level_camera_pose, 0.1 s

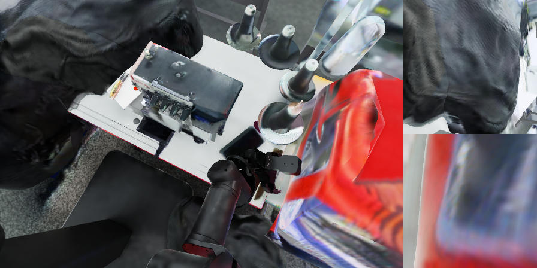R 270 759 79, 69 70 -18, -25 -1 -97, 92. L -549 476 425, 52 57 63, 76 2 -65, 107. Camera 783, 0 96 29, 100 0 0
R568690270569570482475499403092 L363619356552557563576502435107

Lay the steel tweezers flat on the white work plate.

R569690270569570482475499403096
